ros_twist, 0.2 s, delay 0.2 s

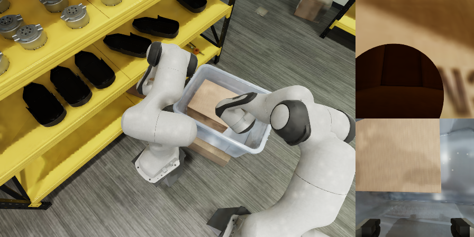R 406 143 337, -2 31 -95, 19 -93 -31, 76. L 355 693 188, 12 40 -91, 94 25 23, 76. Camera -146 26 1377, 31 29 -91, 68 -73 0

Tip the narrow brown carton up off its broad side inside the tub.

right_twist: {linear: {x: -0.001, y: -0.005, z: -0.013}, angular: {x: -0.02, y: 0.04, z: 0.04}}
right_gripper: {position: 0.029}
left_twist: {linear: {x: -0.041, y: -0.086, z: 0.037}, angular: {x: -0.02, y: 0.01, z: 0.00}}
left_gripper: {position: 0.029}
